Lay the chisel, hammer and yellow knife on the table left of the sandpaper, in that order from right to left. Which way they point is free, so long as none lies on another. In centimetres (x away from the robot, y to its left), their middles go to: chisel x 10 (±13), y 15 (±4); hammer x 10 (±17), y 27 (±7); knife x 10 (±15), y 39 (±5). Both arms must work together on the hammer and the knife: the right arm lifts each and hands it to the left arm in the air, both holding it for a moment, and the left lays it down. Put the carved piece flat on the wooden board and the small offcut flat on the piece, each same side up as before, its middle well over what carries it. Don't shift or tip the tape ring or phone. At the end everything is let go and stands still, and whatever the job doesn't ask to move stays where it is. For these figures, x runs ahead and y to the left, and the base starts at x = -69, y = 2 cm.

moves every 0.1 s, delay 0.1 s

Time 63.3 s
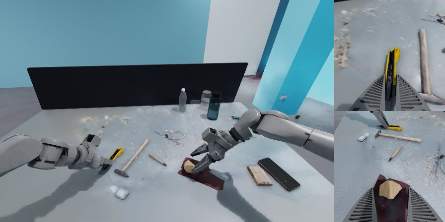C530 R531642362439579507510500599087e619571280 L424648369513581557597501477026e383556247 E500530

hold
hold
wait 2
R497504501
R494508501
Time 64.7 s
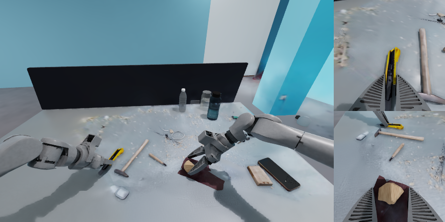C530 R527647362439579506510500600087e617574281 L424648369513581556597500477026e383556248 E500530

R498503501
hold
hold
hold
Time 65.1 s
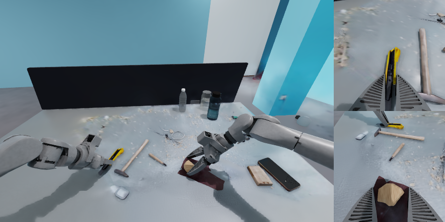C530 R527647362439579506510500600087e616574282 L424648369513581556597500477026e383556248 E500530

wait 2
R500500500499499500495 L500500499500500500525
R500500500499499500495 L500500499500500500525
R500499501500500500491 L500500500500500500523
R500500499500500500491 L500500500500500500505
R501500499500500500491
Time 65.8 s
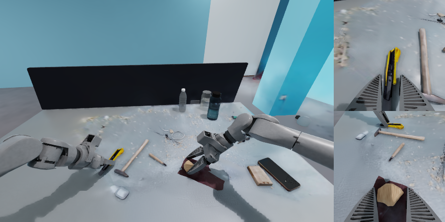C530 R527647362439579505509500600074e616574282 L424648369513581556597500477049e383556247 E500530

R501500499500500500491
R500500500500500500491
R500499500500500501491
R500499500500500501495
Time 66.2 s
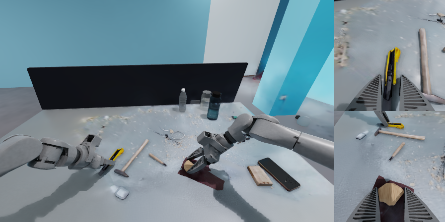C530 R527647362439579505509500600066e616574282 L424648369513581556597500477049e383556247 E500530

R500500500500500500495
R505486499500502500495 L498486493
R511473498500503500506 L497471486
R524480497500506499500 L496471479
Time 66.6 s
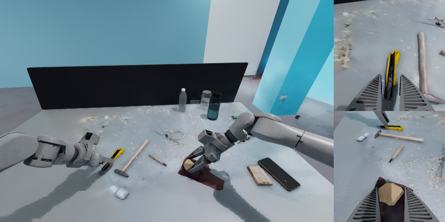C530 R528641362438578506511500599066e619572280 L423640367513581558597500477049e382554245 E500530

R533491495500508499500 L496475477
R538498492499509499500 L496475478e495478484
R539501491499510499500 L498488486e495478491
R540502491500510499500 L499503492
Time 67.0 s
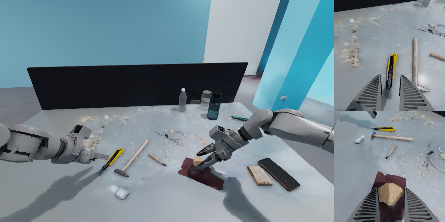C530 R541637361439578514524500597066e626565272 L422630361514581557597500477049e381548239 E500530

R539504490499509499500e514484470 L500503497
R539504490499509499500e512484471
R537511483497509500500 Le499492500
R538511484498509499500 Le499491500
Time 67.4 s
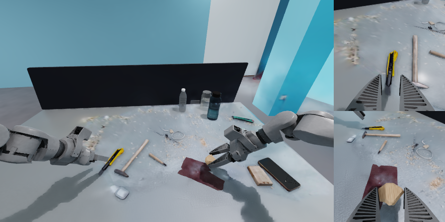C530 R556636360441578523536500593066e632557262 L422631360513581557597500477049e381546239 E500530

R540507488499509499500
R538515480496509499500
R539520475495511500500e495521464
R541520474495511500500e491535461
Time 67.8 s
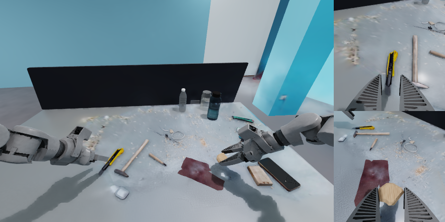C530 R571633361446578532547496588066e634553252 L422631360513581556597500477049e380545239 E500530

R538518475494512502500
R533507486497511502500
R535505489499510501500
R536505489499510501500e491516477
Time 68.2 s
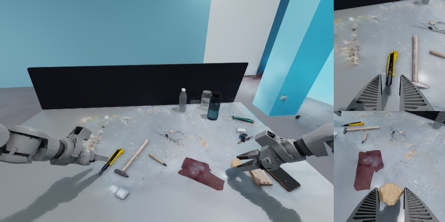C530 R586636356451578537560499580066e632561241 L422631360513582556597501477049e380544239 E500530

R536504489499510501500e492515480
R534504492499510501500
R530507492499508500500
R525506493499507500500
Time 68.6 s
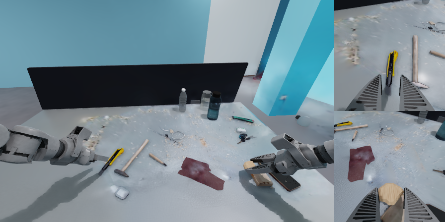C530 R600637353455579543569500572066e629565234 L422631360513581556597500477049e380544239 E500530

R521505495499506500500
R514504496500504500500
R510506498
R507509499500502500500
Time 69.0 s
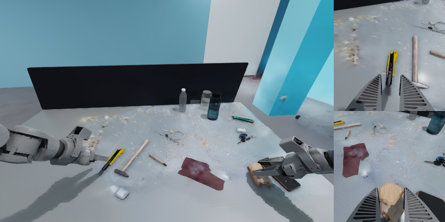C530 R606638352458579545573501568066e628566231 L422631360513581556597500477049e380544239 E500530

R506510498
R504508499
R503506500
R502505501
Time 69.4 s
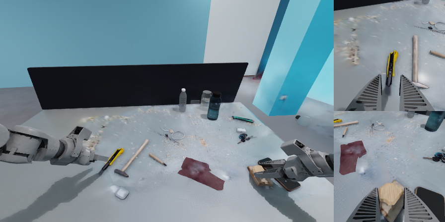C530 R607642352458579545574501567066e628567231 L422631360513581556597500477049e380544239 E500530

R501506501
R500506501
R500505501
R500503501
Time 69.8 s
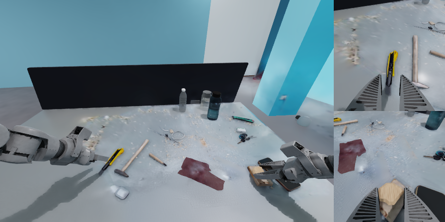C530 R607643352458579545574501567066e628567231 L422631360513581556597500477049e380544239 E500530

hold
hold
hold
hold
hold
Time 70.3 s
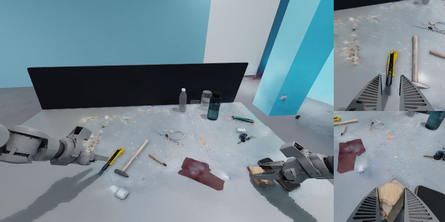C530 R607644352458579545574501567066e628568231 L422631360513581556597500477049e380544239 E500530

R501500500500501500525
R500500500500501500525
R500500499500500500516
hold
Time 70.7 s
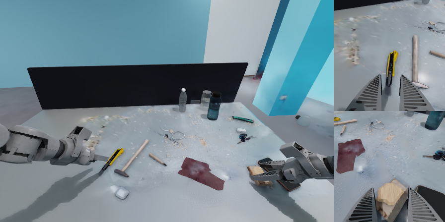C530 R607644352458579546575501567089e628568231 L422631360513581556597500477049e380544239 E500530

hold
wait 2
R503485497
R505469494
R490470503499502500500
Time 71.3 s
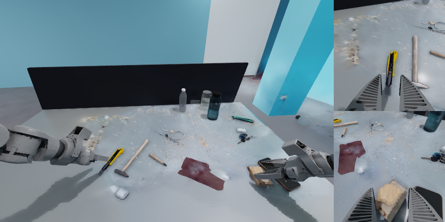C530 R609637352459578546574500567090e628567231 L422631360513581556597500477049e380544239 E500530

R474476514498504500500
R470484523499503499500
R470493525500502499500
R472497526500503500500
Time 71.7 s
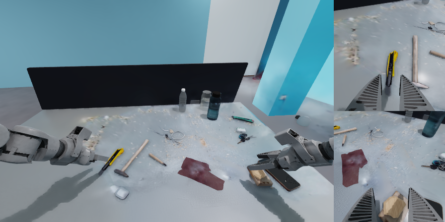C530 R598632358461580546578502563090e629566237 L422631360513581556597500477049e380544239 E500530

R473496527501503500500
R473494528501503499500
R473494528
R474492529501502499495
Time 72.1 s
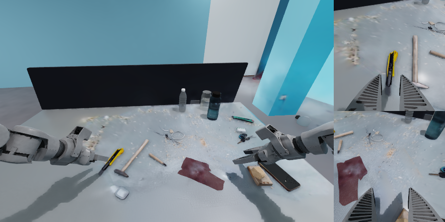C530 R586633366463580547580502560090e628568247 L422631360513581556597500477049e380544239 E500530

R475492530502503499495e492511534
R474490531502503499491e490513535
R471491531501503500491
R473489532502503500491
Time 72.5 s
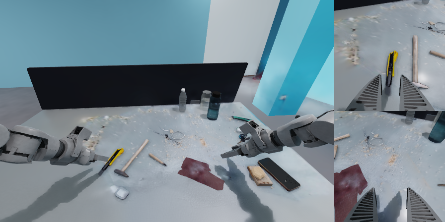C530 R575634375466581547583502556077e624573260 L422631360513581556597500477049e380544239 E500530

R473489532502503500491
R470492529501503500491e483508535
R469492529501503501491e483505535
R475491531502504500491
